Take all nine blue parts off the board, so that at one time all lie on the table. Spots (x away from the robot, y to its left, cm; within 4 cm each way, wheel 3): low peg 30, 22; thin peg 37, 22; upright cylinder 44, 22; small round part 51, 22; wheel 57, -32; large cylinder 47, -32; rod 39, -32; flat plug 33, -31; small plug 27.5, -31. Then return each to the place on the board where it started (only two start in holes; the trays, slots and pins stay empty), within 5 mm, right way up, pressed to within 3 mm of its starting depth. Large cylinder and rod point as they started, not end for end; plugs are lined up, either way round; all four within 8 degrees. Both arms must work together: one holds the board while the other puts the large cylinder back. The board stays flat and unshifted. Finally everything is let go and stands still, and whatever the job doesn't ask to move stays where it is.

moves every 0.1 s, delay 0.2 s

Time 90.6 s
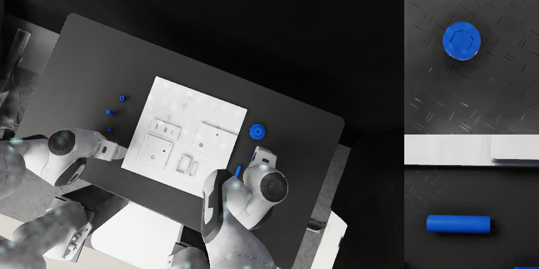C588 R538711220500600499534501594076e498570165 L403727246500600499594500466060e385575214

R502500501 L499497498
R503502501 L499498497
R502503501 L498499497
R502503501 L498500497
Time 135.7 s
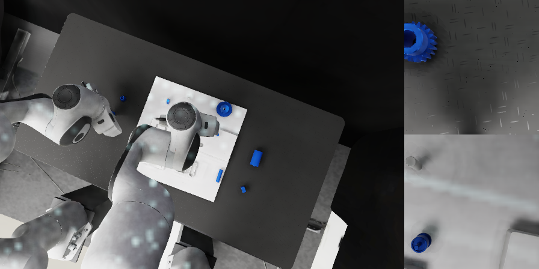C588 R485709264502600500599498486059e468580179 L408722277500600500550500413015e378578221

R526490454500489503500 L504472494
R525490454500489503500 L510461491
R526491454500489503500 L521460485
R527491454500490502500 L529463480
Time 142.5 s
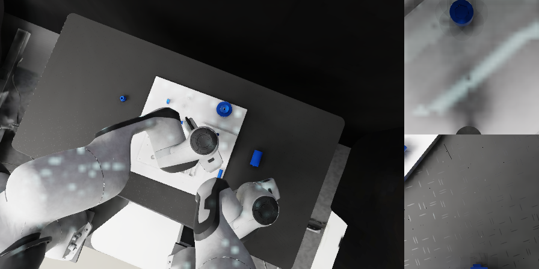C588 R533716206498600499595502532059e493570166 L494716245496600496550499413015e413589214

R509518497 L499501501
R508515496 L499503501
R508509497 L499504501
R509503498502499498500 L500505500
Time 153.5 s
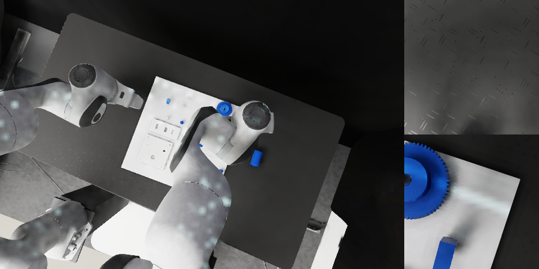C588 R529709264500600501600500500067e482584187 L418723291501600500594499465038e386584226

R516489467500470501500 L499498500500499500479
R515490468500470501500 L499498499500500500486
R515491468500470500500 L498489497500500500486
R515491468501470500500 L498481496500500500486
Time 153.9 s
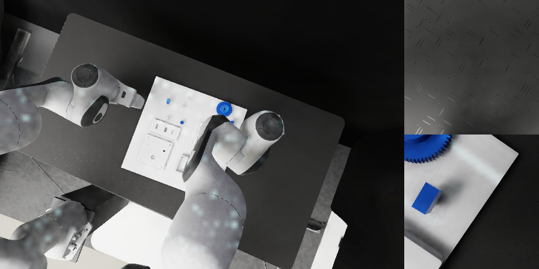C588 R536708257500600499596501527076e486581183 L418724292500600500594500466014e387585227

R514491468501470500500e521483474 L504469494
R514491468501470500500 L510458492
R514490468501470501500 L523457488
R515489468501469501500 L533461484
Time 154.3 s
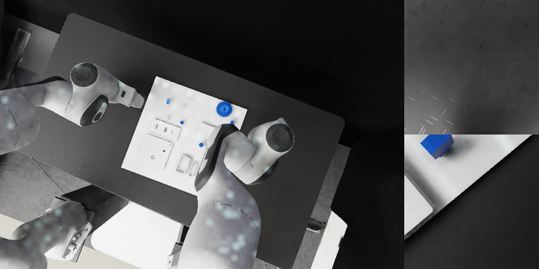C588 R541708251500600499587500550076e490579181 L418723292500600500594500466014e386584227

R515490468501469500500 L541471481
R514490468501469500500 L544481480
R513491469500470500500 L544489482
R513491469500470500500 L544493484
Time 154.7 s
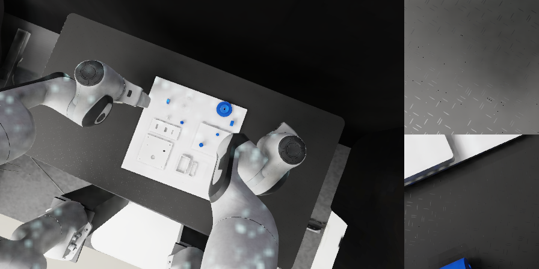C588 R548707243499600499567501574076e496577177 L428713290500600501594500466014e388579220

R511491472501473499500 L544495486
R509491475501476499500 L544497488
R503492481501483499500 L545499489
R498492486500489500500 L546501490
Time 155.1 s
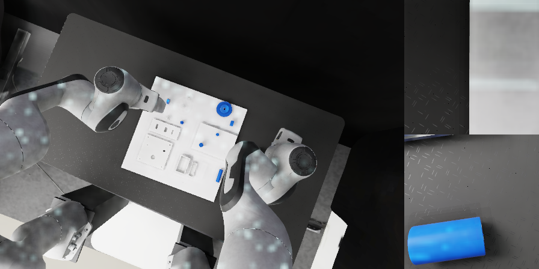C588 R554707236499600499545501589076e499576174 L442710285500600501594500466014e392579218

R495492490500493500500 L547502490
R494493492500495500500 L548503490
R494493491500496500500 L547503491
R495493491500496500500 L547503491
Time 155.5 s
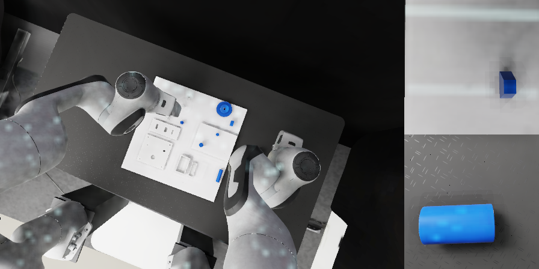C588 R555707234499600499538501593076e500575173 L455710281500600501594500466014e397581217

R496493491501497500500 L548502491
R497494494 L547502491
R498496496 L547501491
R499499499 L547501491
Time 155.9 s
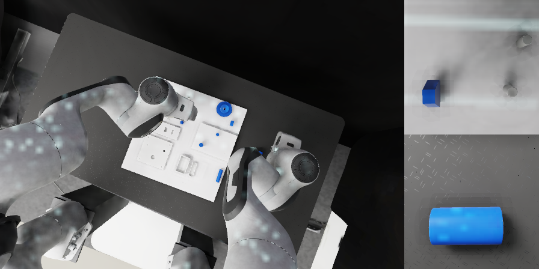C588 R554706232499600499535501594076e500574171 L469710278500600501594500466014e403584217

L547502491
R501503502 L548503491
R502503502 L547508491
R502503501 L544511492
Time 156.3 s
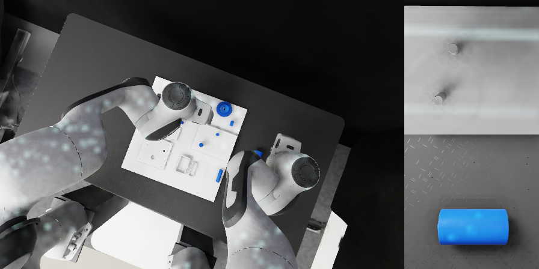C588 R553704231499600500534500594076e500573169 L482710275500600501594500466014e409588217

R502503501 L534510494
R502503501 L525515497
R502503501 L518516499
R502503501 L514516500
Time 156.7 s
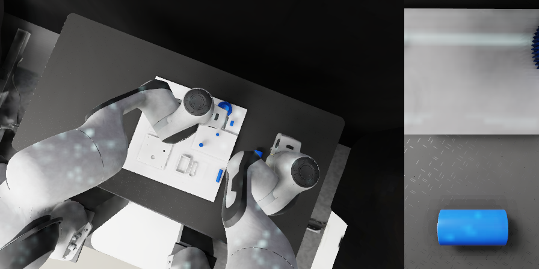C588 R553704231499600500534500594076e500573169 L494713272500600501594500466014e415593218

R502503501 L512514500
R502503501 L509512500
R502502502 L507510500
R502501502 L505509500
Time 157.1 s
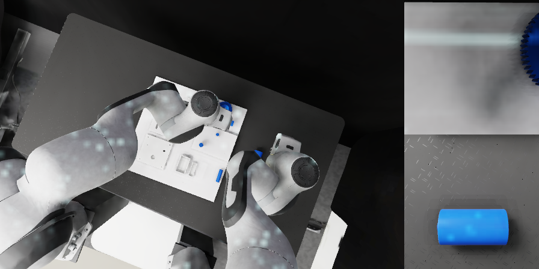C588 R553705231499600500534500594076e500573169 L497718272500600500594501466014e418598219

R502500502 L504505501
R501499503 L504502501
R501499502 L505500501
R501499502 L505498501
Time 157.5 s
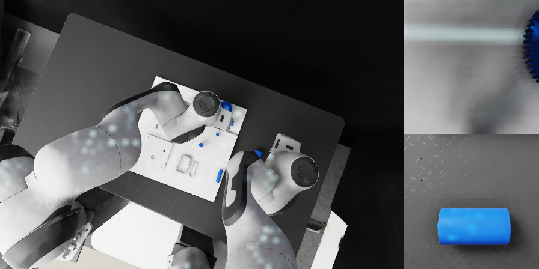C588 R554705231499600500534500594076e500573169 L498721271499600500594501466014e419600220

L504499501
L503499500
hold
hold
